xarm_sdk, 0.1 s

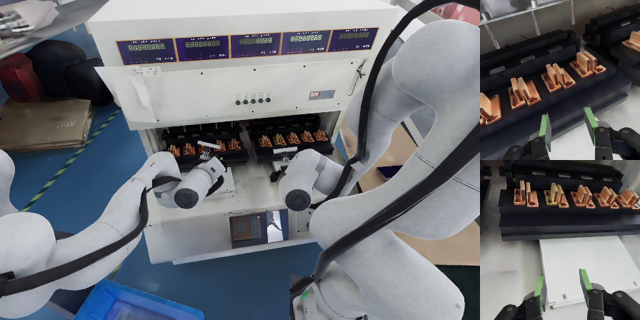R 472 -334 61, 85 6 -53, 23 -94 26, 47. L 473 -33 67, 92 1 -40, 1 -100 -2, 48. Camera -229 -271 772, 71 13 -70, 18 -98 0
right.set_servo_cartesian([471.6, -334.3, 61.5, 153.9, -53.7, 35.2])
right.set_gripper_position(456)
left.set_servo_cartesian([473.0, -33.5, 66.8, -177.3, -66.2, -2.1])
left.set_gripper_position(462)

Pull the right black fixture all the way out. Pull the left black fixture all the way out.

right.set_servo_cartesian([490.1, -308.5, 67.1, 158.3, -60.1, 30.0])
right.set_gripper_position(458)
left.set_servo_cartesian([468.9, -12.2, 72.8, -177.9, -67.5, 2.0])
left.set_gripper_position(456)
